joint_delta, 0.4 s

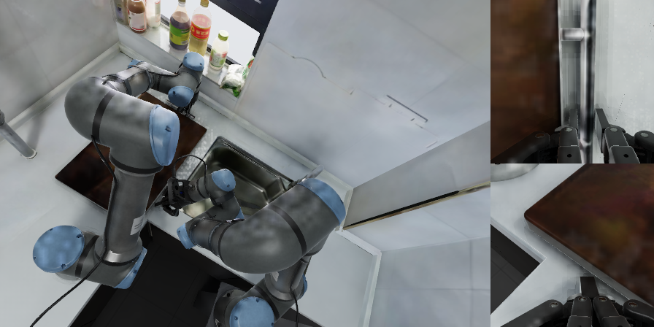R joints -35 -115 -137 3 129 -58, 246 127 215, -34 60 -73, 87 49 0, 0. L joints -84 -126 -89 -56 90 -77, 677 211 211, -1 0 -100, 99 -15 -1, 19. Camera 4 0 1210, 48 -11 -87, 31 -91 28

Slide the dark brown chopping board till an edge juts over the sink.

R492498510490501497499 L498499500505495503499
